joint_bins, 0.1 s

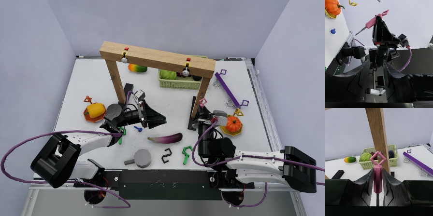R joints 69 59 18 73 69 -19, 234 -148 262, 98 -5 20, -2 -98 -19, 18. L joints -33 75 25 58 46 -93, 193 10 239, 20 -98 9, -5 8 100, 30. Camera -172 21 944, 51 -1 -86, 0 -100 1

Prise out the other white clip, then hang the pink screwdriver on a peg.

125 128 129 124 126 131 6 128 128 128 129 127 129 81
